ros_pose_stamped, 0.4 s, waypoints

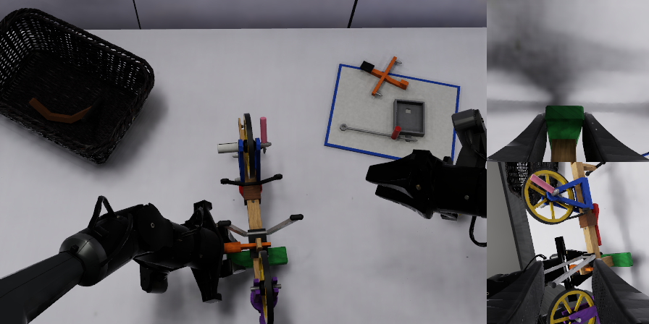R 314 -161 225, 31 79 -53, -16 -50 -85, 34. L 256 31 49, 5 -53 -84, 99 13 -2, 26. Camera 28 14 931, 40 0 -92, 1 -100 0
right_pose: {position: {x: 0.3141, y: -0.1607, z: 0.2254}, orientation: {x: -0.861, y: 0.149, z: -0.096, w: 0.478}}
right_gripper: {position: 0.0338}
left_pose: {position: {x: 0.2562, y: 0.0306, z: 0.0487}, orientation: {x: 0.632, y: 0.723, z: -0.190, w: 0.203}}
left_gripper: {position: 0.0258}

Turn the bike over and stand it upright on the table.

right_pose: {position: {x: 0.3141, y: -0.1607, z: 0.2255}, orientation: {x: -0.861, y: 0.148, z: -0.096, w: 0.478}}
right_gripper: {position: 0.0342}
left_pose: {position: {x: 0.2592, y: 0.0284, z: 0.0560}, orientation: {x: 0.634, y: 0.719, z: -0.189, w: 0.213}}
left_gripper: {position: 0.0000}
